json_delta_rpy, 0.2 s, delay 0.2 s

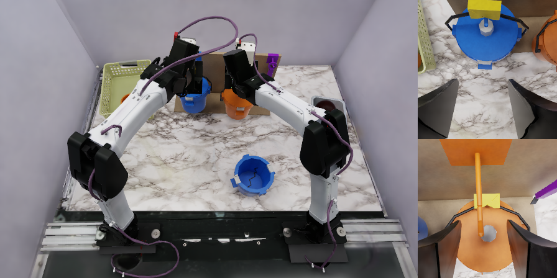R 515 -81 190, 86 -12 -50, -11 -99 5, 59. L 438 114 249, 76 -5 -65, -7 -100 -1, 66. Camera -109 44 852, 49 -1 -87, -1 -100 0

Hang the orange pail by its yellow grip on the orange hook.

{"right": {"position": {"x": 0.1, "y": -0.8, "z": -8.3}, "rotation": {"roll": -0.2, "pitch": -0.1, "yaw": -0.2}, "grip": 0.66}}
